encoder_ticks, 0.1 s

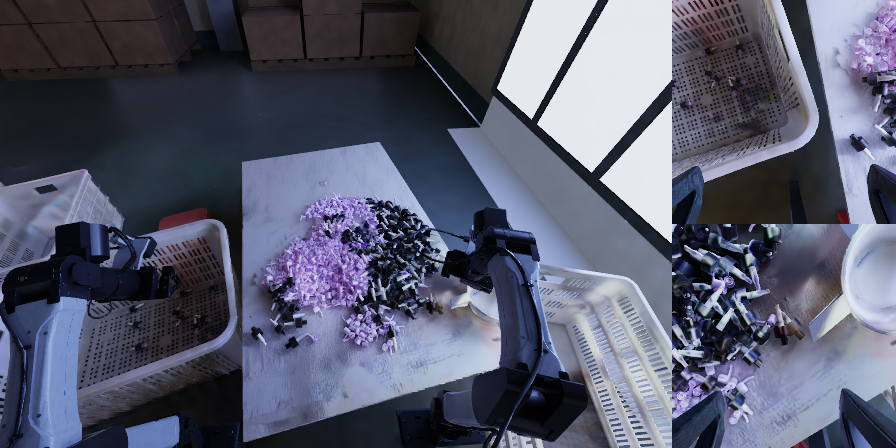R joints -16 84 90 -80 -2 12, 289 -387 235, 28 -4 -96, -45 -89 -9, 68. L joints 13 78 99 -84 6 11, 279 356 307, 47 0 -88, 1 -100 1, 98. Camera -53 -54 856, 67 -3 -75, -6 -100 -2
1866,3007,3074,1142,2025,2180,68,2201,2935,3173,1096,2121,2176,98

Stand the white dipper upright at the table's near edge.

1826,3099,3072,1144,2051,2412,54,2201,2935,3173,1096,2121,2176,98
